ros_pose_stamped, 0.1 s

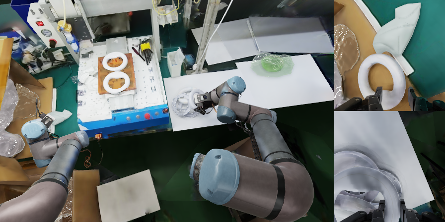R 398 -376 105, 30 30 -90, -64 77 5, 26. L 710 416 74, 44 29 -85, -74 -42 -53, 45. Camera 93 -1 1033, 36 -22 -91, -51 -86 0
right_pose: {position: {x: 0.3983, y: -0.3757, z: 0.1046}, orientation: {x: -0.325, y: 0.920, z: 0.096, w: 0.196}}
right_gripper: {position: 0.0263}
left_pose: {position: {x: 0.7099, y: 0.4163, z: 0.0737}, orientation: {x: -0.833, y: 0.480, z: -0.125, w: 0.245}}
left_gripper: {position: 0.0454}

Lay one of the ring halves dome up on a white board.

right_pose: {position: {x: 0.3987, y: -0.3766, z: 0.1159}, orientation: {x: -0.325, y: 0.920, z: 0.094, w: 0.196}}
right_gripper: {position: 0.0000}
left_pose: {position: {x: 0.7100, y: 0.4165, z: 0.0739}, orientation: {x: -0.833, y: 0.480, z: -0.126, w: 0.246}}
left_gripper: {position: 0.0456}
